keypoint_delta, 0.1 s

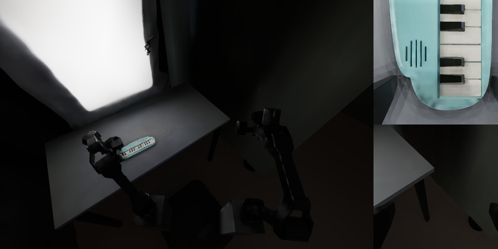R 318 583 449, 5 64 77, 100 1 -7, 86. L -425 840 426, 31 93 18, 52 -1 -85, 86. Camera 863, -1 78 62, 100 1 0

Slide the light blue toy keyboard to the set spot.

R500500500 L503504501499500500500499501
